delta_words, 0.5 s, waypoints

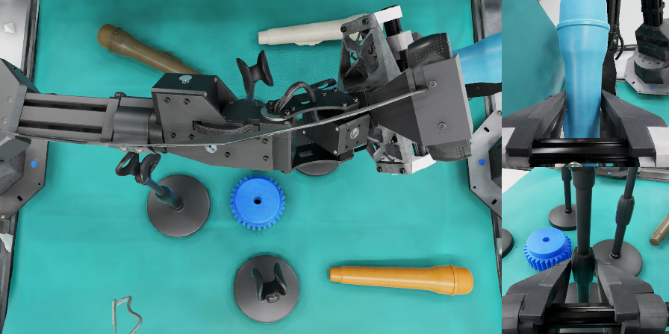R 112 670 201, -92 29 -25, -26 0 97, 23. L 192 430 187, 83 36 43, 29 39 -87, 32. Camera 798, -1 98 20, 100 1 0

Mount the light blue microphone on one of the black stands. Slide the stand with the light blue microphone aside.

R left 2 down 1 away 1 tipleft 1 close 23 L right 12 up 11 away 16 tipnear 1 ccw 2 tipright 6 close 32
